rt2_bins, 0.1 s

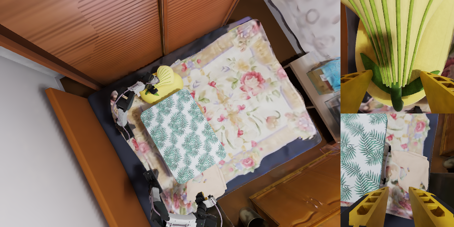R 325 -481 431, 45 8 -89, 16 -99 -1, 37. L 377 487 217, 28 3 -96, 19 -98 3, 92. Camera 354 103 1542, 4 6 -100, 88 -47 0

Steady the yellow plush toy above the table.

0 128 128 128 128 128 128 151 131 128 125 128 128 127 3
